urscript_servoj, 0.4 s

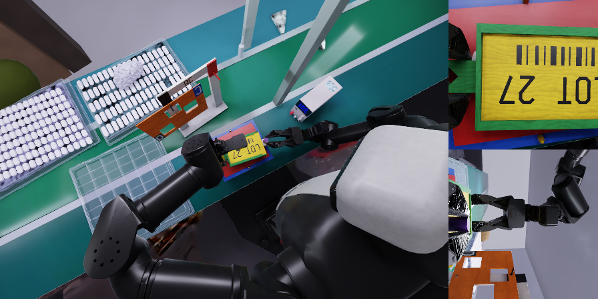R joints -23 -47 91 -72 -47 -76 21, 285 -65 180, 36 90 26, 93 -37 0, 18. L joints -95 53 -113 -130 35 55 -39, 335 137 131, -5 -19 -98, -97 24 0, 38. Camera 227 192 927, 16 -10 -98, -53 -85 0
servoj([-0.3932, -0.8263, 1.5869, -1.2550, -0.8120, -1.3293, 0.3630]) # right
rq_move(206) # right
servoj([-1.6493, 0.9178, -1.9672, -2.2681, 0.6085, 0.9554, -0.6770]) # left
rq_move(151) # left

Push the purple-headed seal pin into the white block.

servoj([-0.3315, -0.8014, 1.5032, -1.2274, -0.8385, -1.3127, 0.4420]) # right
rq_move(255) # right
rq_move(255) # left
